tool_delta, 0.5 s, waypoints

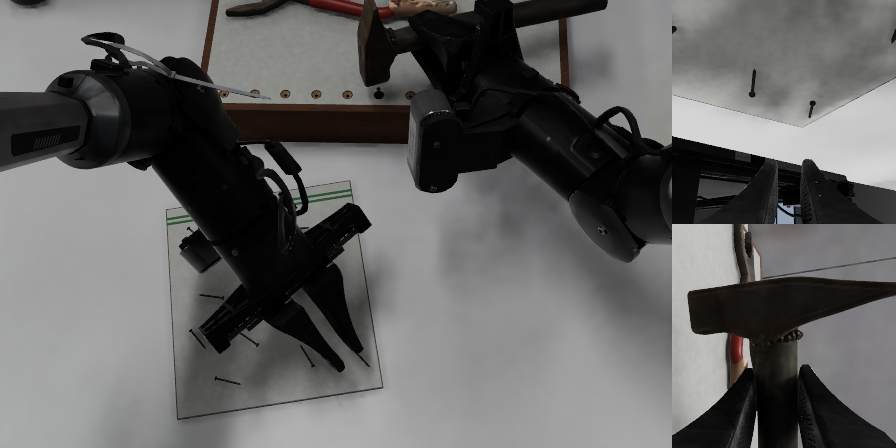R 22 593 459, -58 19 79, 5 -96 27, 21. L -56 658 229, 48 70 -52, 75 -3 66, 12. Camera 707, -8 89 45, 100 9 0

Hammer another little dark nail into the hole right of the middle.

R499514494499503513479 L502513500497501501501
